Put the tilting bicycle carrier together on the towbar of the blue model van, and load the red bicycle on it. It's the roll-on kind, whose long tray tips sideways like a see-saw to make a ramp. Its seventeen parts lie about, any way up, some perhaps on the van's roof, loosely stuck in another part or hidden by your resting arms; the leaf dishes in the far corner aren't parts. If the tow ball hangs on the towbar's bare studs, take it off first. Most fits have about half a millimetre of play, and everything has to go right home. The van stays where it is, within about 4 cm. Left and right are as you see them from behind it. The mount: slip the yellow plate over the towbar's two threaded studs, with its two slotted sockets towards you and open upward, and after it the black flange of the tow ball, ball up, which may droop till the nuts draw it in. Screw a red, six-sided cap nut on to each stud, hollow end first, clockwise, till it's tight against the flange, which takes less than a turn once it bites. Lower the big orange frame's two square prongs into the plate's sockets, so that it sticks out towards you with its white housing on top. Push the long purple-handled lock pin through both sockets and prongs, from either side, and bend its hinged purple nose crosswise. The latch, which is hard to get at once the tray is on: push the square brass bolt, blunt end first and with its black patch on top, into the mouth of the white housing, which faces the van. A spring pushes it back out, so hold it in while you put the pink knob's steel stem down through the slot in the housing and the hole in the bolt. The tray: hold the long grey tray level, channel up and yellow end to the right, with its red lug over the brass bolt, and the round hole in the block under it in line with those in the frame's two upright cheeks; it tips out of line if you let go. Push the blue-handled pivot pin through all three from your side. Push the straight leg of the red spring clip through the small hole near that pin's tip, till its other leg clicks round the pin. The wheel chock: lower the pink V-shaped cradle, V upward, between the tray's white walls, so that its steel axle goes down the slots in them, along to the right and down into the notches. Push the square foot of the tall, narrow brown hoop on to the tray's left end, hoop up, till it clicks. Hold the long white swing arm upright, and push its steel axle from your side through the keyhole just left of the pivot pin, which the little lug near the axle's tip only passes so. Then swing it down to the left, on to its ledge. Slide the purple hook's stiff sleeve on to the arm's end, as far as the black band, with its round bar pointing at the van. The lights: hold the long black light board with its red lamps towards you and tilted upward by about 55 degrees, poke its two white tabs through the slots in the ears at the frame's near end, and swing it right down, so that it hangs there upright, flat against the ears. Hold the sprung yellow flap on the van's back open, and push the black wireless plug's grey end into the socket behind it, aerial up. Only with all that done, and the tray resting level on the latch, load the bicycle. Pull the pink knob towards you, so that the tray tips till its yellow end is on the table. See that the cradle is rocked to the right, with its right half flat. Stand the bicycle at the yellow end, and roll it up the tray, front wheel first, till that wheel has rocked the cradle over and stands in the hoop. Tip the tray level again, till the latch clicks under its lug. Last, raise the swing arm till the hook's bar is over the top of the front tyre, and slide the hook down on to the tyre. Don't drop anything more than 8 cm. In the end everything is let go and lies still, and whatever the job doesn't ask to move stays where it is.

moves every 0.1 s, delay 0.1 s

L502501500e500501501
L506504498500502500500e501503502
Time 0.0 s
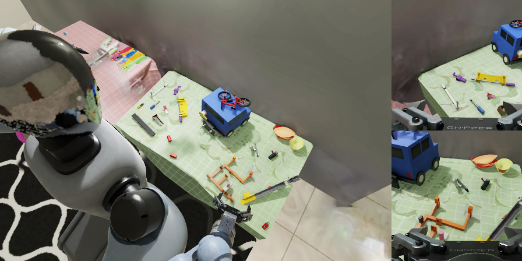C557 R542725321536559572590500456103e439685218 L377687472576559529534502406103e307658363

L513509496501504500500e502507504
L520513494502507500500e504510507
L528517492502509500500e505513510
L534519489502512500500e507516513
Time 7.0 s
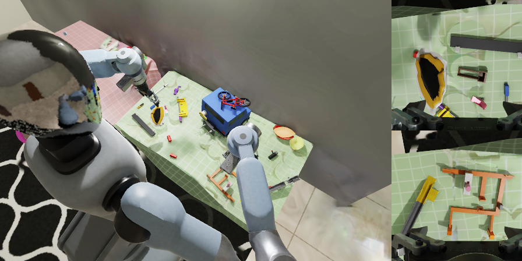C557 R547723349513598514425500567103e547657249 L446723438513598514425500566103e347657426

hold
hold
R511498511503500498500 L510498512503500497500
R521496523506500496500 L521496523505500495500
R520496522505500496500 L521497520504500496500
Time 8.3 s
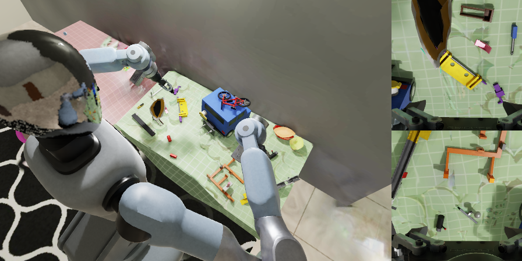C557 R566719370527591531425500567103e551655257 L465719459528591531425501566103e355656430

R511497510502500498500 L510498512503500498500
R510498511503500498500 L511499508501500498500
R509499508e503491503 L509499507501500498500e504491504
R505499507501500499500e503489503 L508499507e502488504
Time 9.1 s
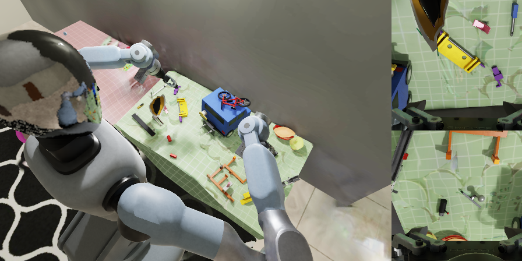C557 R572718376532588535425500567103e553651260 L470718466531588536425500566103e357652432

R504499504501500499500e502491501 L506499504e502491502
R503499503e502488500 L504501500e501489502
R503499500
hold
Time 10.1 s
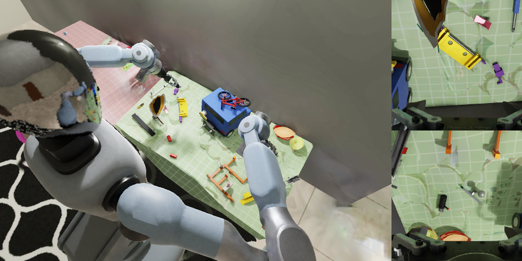C557 R573718377532588536425500567103e553649260 L473718467536586536428501569093e356650432

L501531486502514496460
L502537488502514497460
L501529491501510498470e494497498
L499529495501508498483e496496499
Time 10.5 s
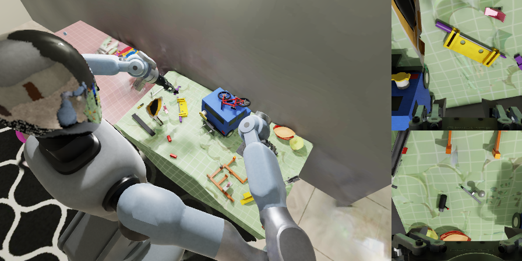C557 R573718377532588536425500567103e553649260 L474730462548583530443503582037e351651429

L505531497503512496495
L500528496501509498500
L499530496501508498500
L506532497502512496500
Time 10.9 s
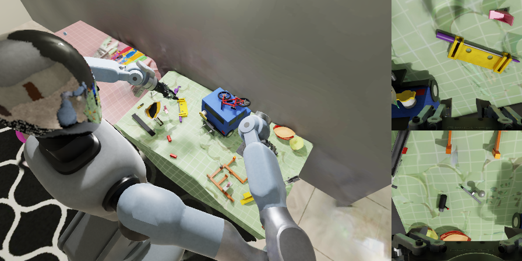C557 R573718377532588536425500567103e553649260 L477739461558578526456502590033e350652429

L501531495501509499500
L501528497501508498500
L506527496502510496500
L501530498501509498500
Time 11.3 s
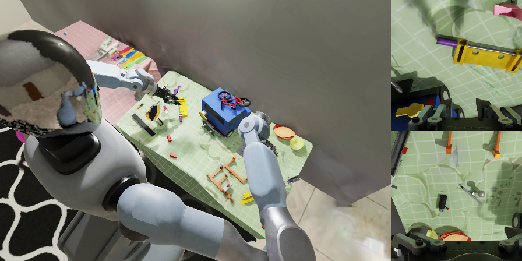C557 R573718377532588536425500567103e553649260 L479752459565574517472502596033e352654429

L501518498500505500500
L501514500501503500500
L505513498501505498500
L502516498500505499500
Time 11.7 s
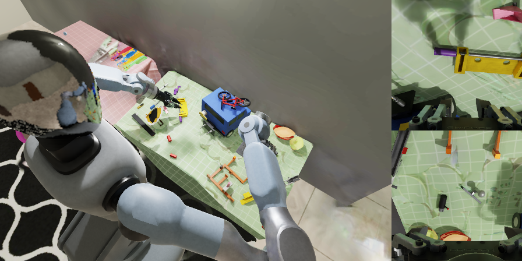C557 R573718377532588536425500567103e553649260 L481758459568572514479502598033e354657430

L501513500501504499500
L502510499501503499500
L501509498
L502508498500503500500
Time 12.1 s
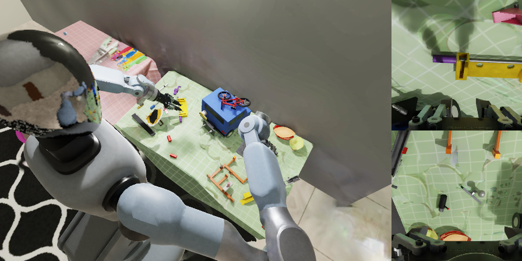C557 R573718377532588536425500567103e553649260 L481761459569571512482501598033e355658430

L502508497500503499500
L502508499501502499500
L501507498
L501504498
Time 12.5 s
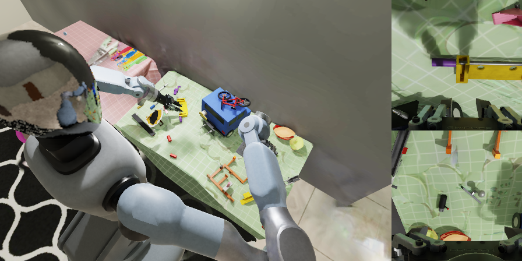C557 R573718377532588536425500567103e553649260 L482763459570570511485500599033e356659430

L500502498
L501502497
L501502497
L501501498
hold
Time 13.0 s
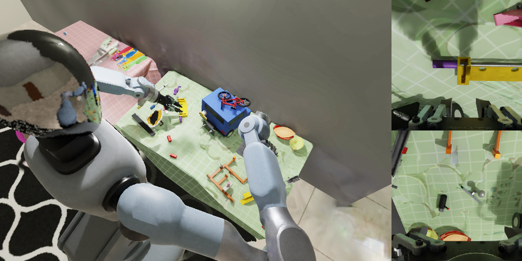C557 R573718377532588536425500567103e553649260 L482763459570570510485500599033e357660430

hold
L500512500
L500522500
L498520499
L499516501
